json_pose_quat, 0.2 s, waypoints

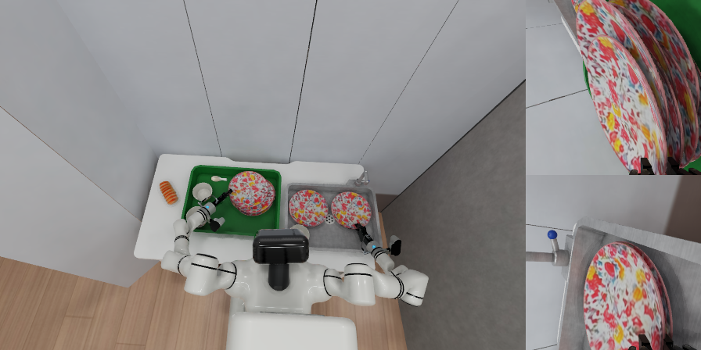R 324 -409 44, 80 26 -55, -50 -21 -84, 16. L 455 253 90, 77 -52 -37, -14 43 -89, 20. Camera -120 48 1435, 46 3 -89, 6 -100 0
{"right": {"position": [0.324, -0.409, 0.044], "rotation": [0.378, -0.723, 0.500, -0.290], "gripper": 0.016}, "left": {"position": [0.455, 0.253, 0.090], "rotation": [0.329, -0.281, 0.779, -0.453], "gripper": 0.020}}

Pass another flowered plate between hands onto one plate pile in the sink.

{"right": {"position": [0.329, -0.413, 0.054], "rotation": [0.318, -0.803, 0.454, -0.218], "gripper": 0.023}, "left": {"position": [0.456, 0.249, 0.088], "rotation": [0.328, -0.282, 0.777, -0.456], "gripper": 0.000}}
